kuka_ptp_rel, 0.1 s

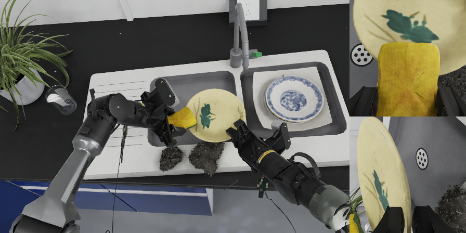R joints 38 90 -48 2 -8 90, 346 -27 157, 70 53 -48, -37 -31 -88, 5. L joints -13 95 -81 -28 60 57, 367 122 199, 30 -48 -82, -87 -50 -2, 45. Camera 19 -8 855, 48 17 -86, 7 -98 -16

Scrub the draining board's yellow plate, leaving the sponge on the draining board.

R: PTP_REL {A1 -2.39, A2 1.01, A3 -2.01, A4 1.59, A5 1.50, A6 -1.39}
R: GRIP(0.0)
L: PTP_REL {A1 2.43, A2 -0.65, A3 0.53, A4 2.77, A5 -1.46, A6 -5.58}
L: GRIP(40.4)
